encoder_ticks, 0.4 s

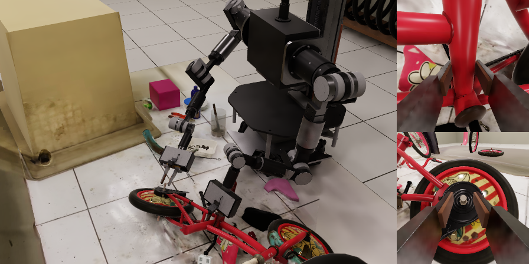R joints 150 -114 -163 -22 46 10 8, 621 198 164, 63 66 -40, 72 -70 -2, 29. L joints -94 -95 102 -112 13 94 -34, 515 474 140, 40 9 -91, 41 -91 9, 31. Camera 952 1539 1373, -28 -78 -56, -94 34 0
3756,747,195,1793,2566,2158,2143,29,980,970,3211,776,2202,3116,1664,31

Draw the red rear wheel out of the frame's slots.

3758,725,183,1847,2707,2130,2014,0,980,970,3211,776,2202,3116,1664,27
